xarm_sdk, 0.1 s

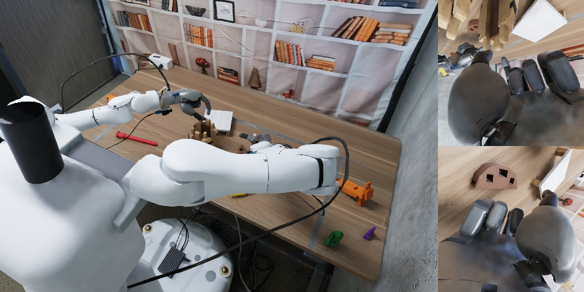R 586 -153 88, 14 80 -59, -66 51 55, 63, tips -69 -127 233, -67 -204 232, -28 -136 138, -7 -141 132, 7 -152 120. L 532 15 192, 10 -50 -86, 99 6 9, 22, tips -63 150 219, -63 182 219, -32 148 126, -15 158 120, 5 162 111. Camera -231 -439 965, 60 31 -73, 46 -89 0
right.set_servo_cartesian([585.7, -153.4, 88.5, 136.9, 36.7, -157.0])
right.set_gripper_position(565)
right.move_thumb(-69.1, -127.4, 233.0)
right.move_index(-67.0, -204.3, 232.1)
right.move_middle(-28.2, -136.2, 137.6)
right.move_ring(-6.8, -141.0, 132.5)
right.move_little(6.9, -152.1, 120.4)
left.set_servo_cartesian([532.2, 15.1, 191.9, 174.1, 30.4, 90.3])
left.set_gripper_position(200)
left.move_thumb(-63.1, 150.3, 219.3)
left.move_index(-62.6, 182.3, 219.3)
left.move_middle(-31.8, 148.5, 125.5)
left.move_ring(-15.2, 157.6, 120.2)
left.move_little(4.6, 161.8, 111.0)

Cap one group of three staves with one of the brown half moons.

right.set_servo_cartesian([577.7, -169.0, 76.1, 147.6, 36.3, -148.7])
right.set_gripper_position(590)
right.move_thumb(-68.9, -127.8, 233.1)
right.move_index(-66.8, -203.8, 232.2)
left.set_servo_cartesian([532.4, 15.3, 192.1, 174.1, 30.3, 90.4])
left.set_gripper_position(224)
left.move_index(-62.2, 181.4, 219.1)
left.move_middle(-31.8, 148.4, 125.6)
